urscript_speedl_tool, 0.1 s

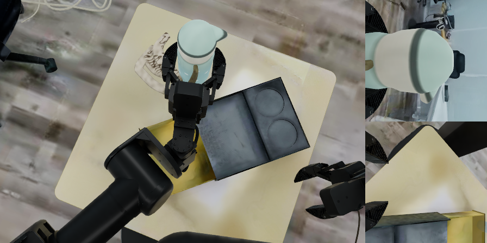R 283 823 -19, -40 90 -15, -34 0 94, 62. L 30 728 294, 14 26 96, 99 0 -14, 78. Camera 967, 0 98 18, 100 0 0

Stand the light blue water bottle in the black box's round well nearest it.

speedl(in_tool([0.000, 0.000, 0.000, 0.00, 0.00, 0.00]), a=5) # right
rq_move(106) # right
speedl(in_tool([-0.014, 0.155, -0.012, -0.82, -0.02, 0.25]), a=5) # left
rq_move(166) # left
